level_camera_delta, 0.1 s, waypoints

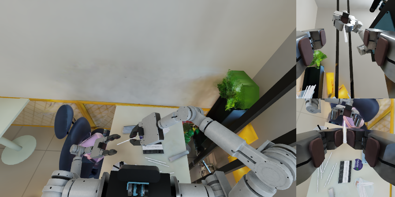R -80 850 356, -57 82 8, -10 -17 98, 19. L -201 957 364, 75 -65 -8, -7 4 -100, 100. Camera 1335, 2 77 64, 100 -3 0

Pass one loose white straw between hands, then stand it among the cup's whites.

R506494500500501500499 L500500500500500500501
